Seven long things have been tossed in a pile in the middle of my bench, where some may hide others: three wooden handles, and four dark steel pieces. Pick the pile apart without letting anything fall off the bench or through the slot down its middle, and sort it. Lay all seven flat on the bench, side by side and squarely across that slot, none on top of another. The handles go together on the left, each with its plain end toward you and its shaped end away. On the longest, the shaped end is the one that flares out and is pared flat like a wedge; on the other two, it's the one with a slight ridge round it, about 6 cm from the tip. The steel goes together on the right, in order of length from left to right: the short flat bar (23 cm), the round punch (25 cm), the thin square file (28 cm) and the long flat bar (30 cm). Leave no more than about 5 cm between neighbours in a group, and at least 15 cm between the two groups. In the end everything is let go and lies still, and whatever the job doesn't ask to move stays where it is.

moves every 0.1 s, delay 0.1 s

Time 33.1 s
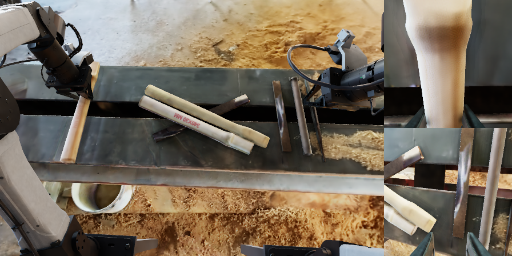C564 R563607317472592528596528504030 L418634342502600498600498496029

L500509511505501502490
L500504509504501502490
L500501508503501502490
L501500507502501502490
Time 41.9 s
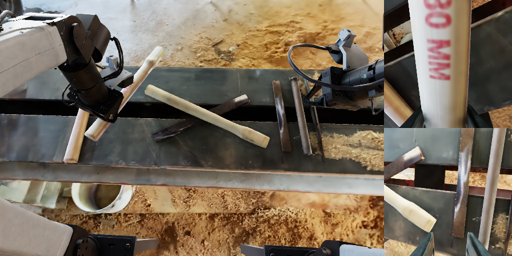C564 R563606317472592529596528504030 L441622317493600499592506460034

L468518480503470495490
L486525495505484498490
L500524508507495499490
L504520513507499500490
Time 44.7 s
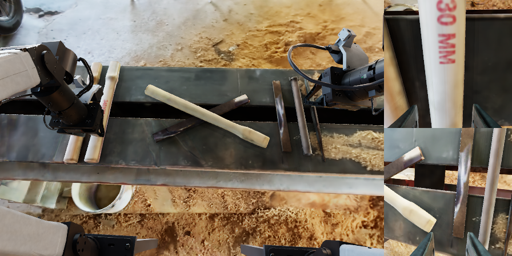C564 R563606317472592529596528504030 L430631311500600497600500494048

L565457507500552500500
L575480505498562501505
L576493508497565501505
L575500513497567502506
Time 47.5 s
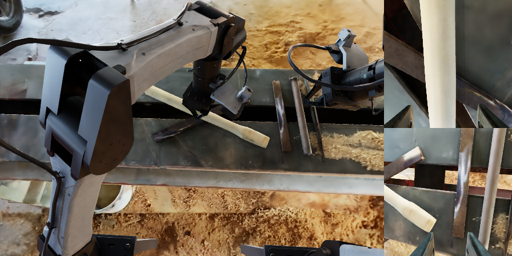C564 R563606317472592529596528504030 L502629325497600498452496412056

L504520507504499497500
L504518506503500498500
L504510506
L503504505
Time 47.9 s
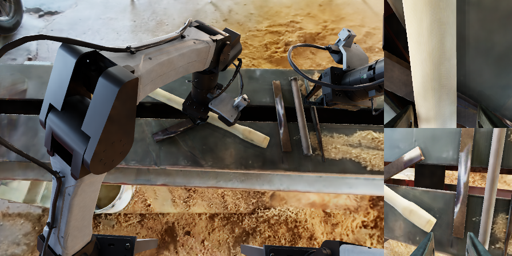C564 R563606317472592529596528504030 L502636325497600499452497412056

L502501504
L501499502
hold
hold
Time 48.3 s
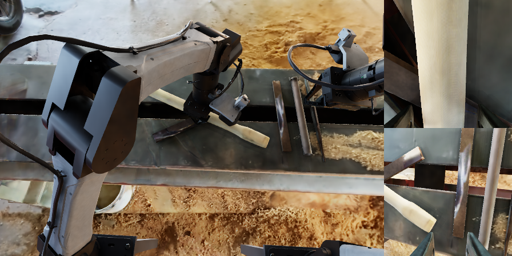C564 R563606317472592529596528504030 L503637326498600500452499412056

L500499501500500500460
L500499501500500500460
L500499501500500500478
L500500501500500500486
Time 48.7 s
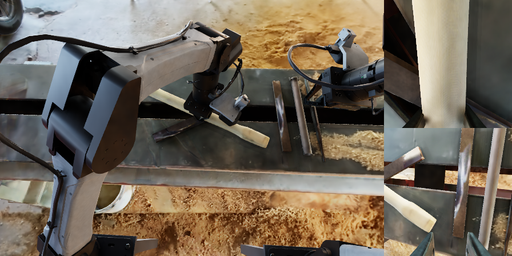C564 R563606317472592529596528504030 L503637326498600500452499412031

L500500501500500500486
L500500501500500500486
L500483501
L500466501
L487455502501484500490
L474451502501468500490
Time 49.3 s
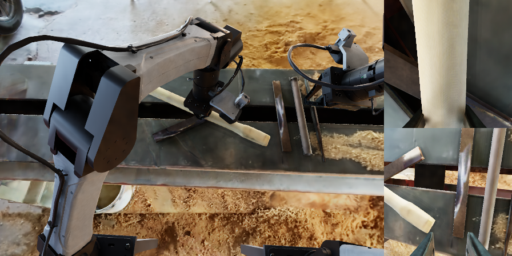C564 R563606317472592529596528504030 L503633327498600499453499412031

R484503502496508500500 L456463500500450500490
R467507504491516501500 L447468501502438499490
R443512507485528501509 L445473501504431499490
R430516510480539500509 L449478502505429499490
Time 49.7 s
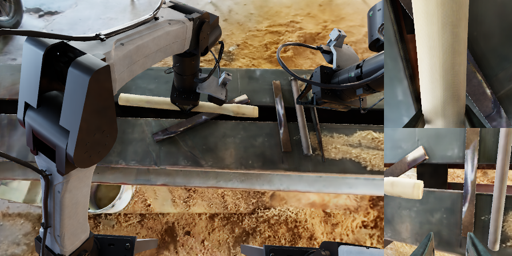C564 R556607318474593526596528497032 L489628329496600495497495400031

R426519513479549498511 L454482505506428498490
R427520512478555496507 L455484507507427498490
R430521509479558493510 L453484508507427499490
R431521508480559491507 L450484510508426500490
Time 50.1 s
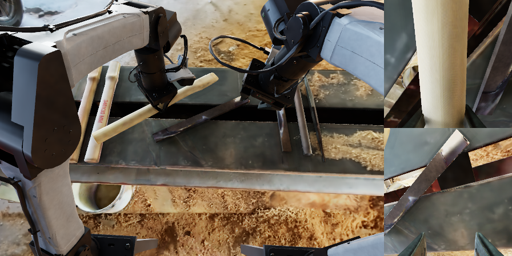C564 R527612322481597514588523459046 L472628329497600493563496422031

R437524505482556489508 L441485511508433500490
R443528502483553488505 L432487510508441500490
R468534496486542488500 L445500509508459500490
R488538493490531489500 L462513508507474501490
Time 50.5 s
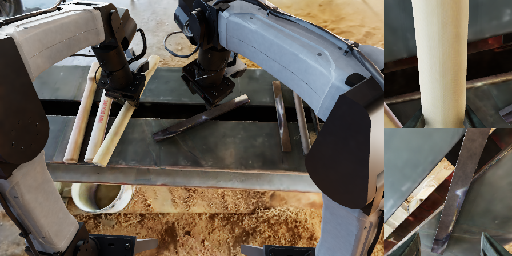C564 R500618327490599505561510422054 L451629332499600493597499478031

R507528489492519491500 L486517506507488501490
R512517494496512493500 L500516507507496501490
R512512495497506494500 L503513509507498501490
R512512495497504494500 L503513508506499501490
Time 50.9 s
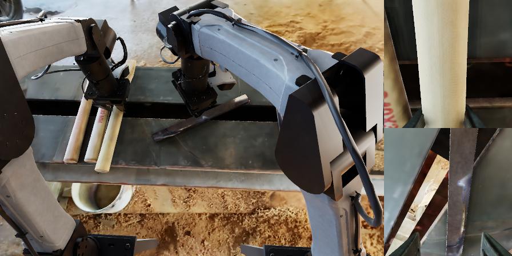C564 R496624326494600501546504411054 L443636332500600495600500493031

R511510496497502494500 L503508507504499501490
R511510496497502494500 L502504504503499501490
R510509496497501495500 L502502502
R508509496497501496500 L502501500
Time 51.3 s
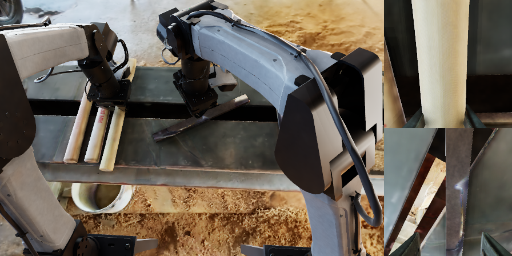C564 R497624326496600501544503410054 L443638334500600498600500494031

R506507496497500497500 L503501499
R503503498 L502501499
L502500499
L502501498
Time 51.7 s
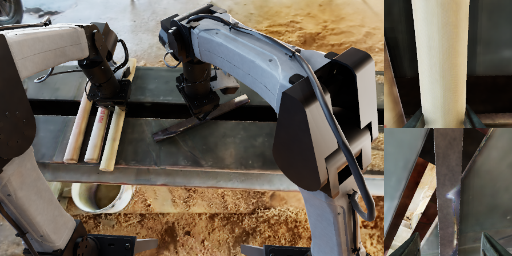C564 R499627325500600498544498410054 L443638334500600499600500494031

R499498501 L502501498
R499498501 L501501498
R499498501 L501501498
R498498501 L501501498
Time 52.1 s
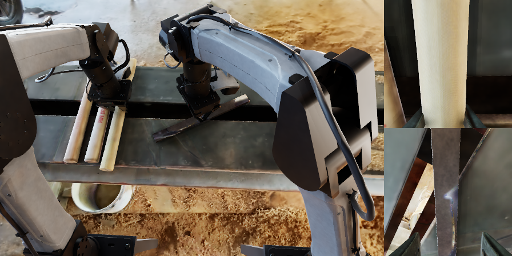C564 R499627324500600498544498410054 L443638334499600499600501494031

R498498501 L502501498
R498498501 L502500498
R498498501 L502500498
R498498501 L501501498
R498498501 L501501498
R499498501 L501501498
L501500498
L502501498
L501500498
R504511503501500500495 L501500498500499500514
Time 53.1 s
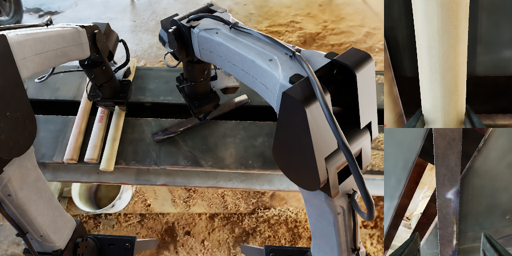C564 R499627325500600498544498410054 L443638334499600499600501494031

R508523505501501500495 L502500498500499500514
R508533504 L501500498500500500512
R506536504 L501497501
R500530505 L500496502
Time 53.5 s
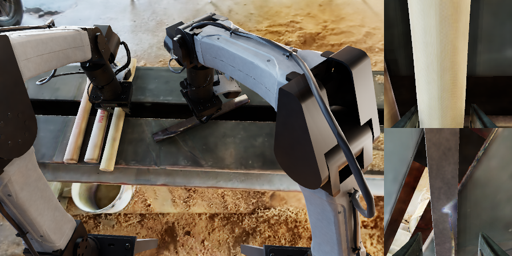C564 R501631325500600497543497410050 L444640333499600498600501495044

R498526505 L500496502
R499519503 L500497502
R500514501 L500497502
R501510500 L500497502
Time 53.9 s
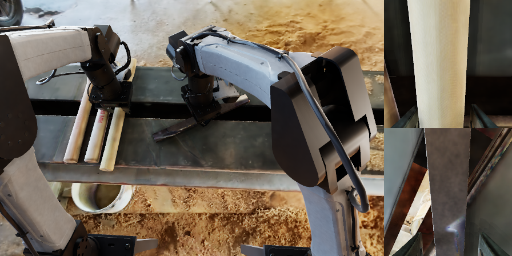C564 R501638326499600499542499409050 L444640333499600498600501495044

R501509499 L500497502
R502509498 L500497502
R502509498 L500497502
R502508498 L500497502
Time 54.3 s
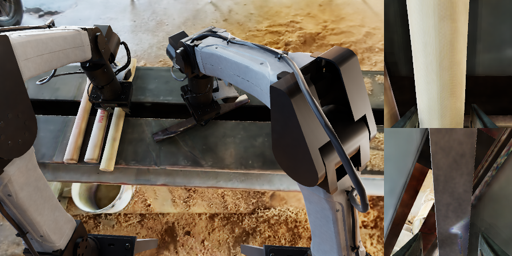C564 R501638327499600500542500409050 L444640333499600498600501495044

R502505499 L500497502
R501502499 L500497502
L500497502
L500497502
